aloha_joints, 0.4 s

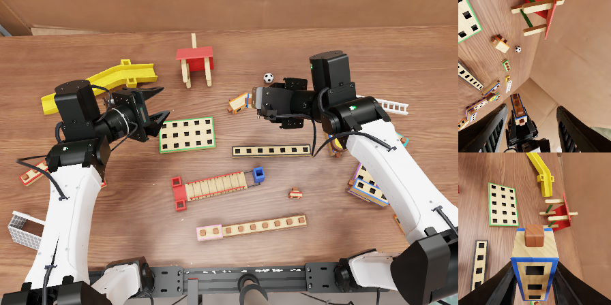R joints 16 88 73 -32 -31 -69, 377 -49 230, 43 66 -62, 85 -7 51, 31. L joints 7 75 57 -19 45 -95, 371 176 251, 64 -64 -43, 64 13 75, 53. Camera 27 32 872, 34 0 -94, -2 -100 -1
[0.123, 1.312, 0.991, -0.337, 0.786, -1.650, 0.59, 0.286, 1.543, 1.269, -0.562, -0.542, -1.197, 0.35]

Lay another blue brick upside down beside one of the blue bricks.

[0.125, 1.312, 0.992, -0.339, 0.788, -1.648, 0.59, 0.081, 1.477, 1.266, -0.881, -0.197, -1.228, 0.00]
